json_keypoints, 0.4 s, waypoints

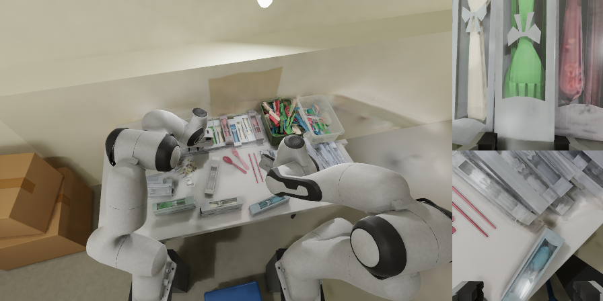R 314 -236 186, -1 2 -100, -58 -82 -1, 69. L 575 171 46, -5 23 -97, 21 -95 -23, 39. Camera -164 -18 1148, 55 1 -84, -1 -100 -2
{"right": {"points": [315.0, -238.5, 306.2, 339.8, -200.3, 186.7, 288.5, -272.5, 185.8]}, "left": {"points": [581.2, 143.6, 162.7, 581.1, 142.8, 39.1, 568.8, 198.8, 52.9]}}

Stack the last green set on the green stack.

{"right": {"points": [345.0, -289.5, 317.6, 357.6, -247.4, 197.2, 332.0, -333.6, 198.0]}, "left": {"points": [514.4, 118.7, 245.8, 508.3, 133.0, 126.3, 500.3, 151.0, 130.6]}}
